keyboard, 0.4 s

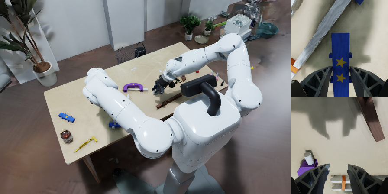R 54 1014 849, -46 89 2, -1 1 -100, 29. L -260 1039 758, 0 100 0, -78 1 -63, 27. Camera 1099, 0 78 62, 100 0 0

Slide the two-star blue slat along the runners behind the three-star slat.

R> a95 f13 s8 j9 L> d36 r2 s2 q17 j1 x27
